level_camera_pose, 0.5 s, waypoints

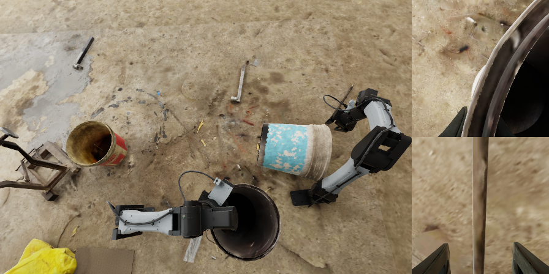R 568 925 389, -18 98 9, 77 20 -61, 50. L -9 734 30, 30 88 37, 84 -6 -54, 17. Camera 1005, -8 93 35, 100 8 0
R642731347482598509577520439050 L498683258530588537584494446017

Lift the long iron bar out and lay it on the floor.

R639743348489598517576519438044 L497689258530588537584494447000
